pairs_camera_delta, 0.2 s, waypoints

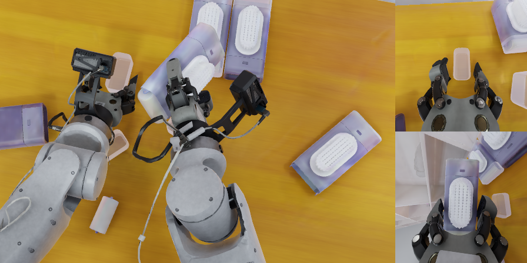R -23 -87 886, -13 -78 62, 37 54 76, 82. L -152 -103 1024, 18 -68 71, 98 21 -5, 57. Camera 996, 0 -24 -97

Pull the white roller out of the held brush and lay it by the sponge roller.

R: position x=+0 y=+0 z=+0 rotation rx=+0.1 ry=+0.0 rz=+0.0 grip=-39 | L: position x=-1 y=+0 z=-14 grip=+1
